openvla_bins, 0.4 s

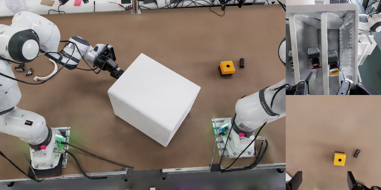R 440 -433 1007, 3 50 86, 98 -21 8, 84. L -107 -104 1065, 80 52 -30, -2 -47 -88, 47. Camera 1136, -1 -44 -90

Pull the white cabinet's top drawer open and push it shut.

52 156 127 131 100 83 240 138 134 124 128 127 128 142
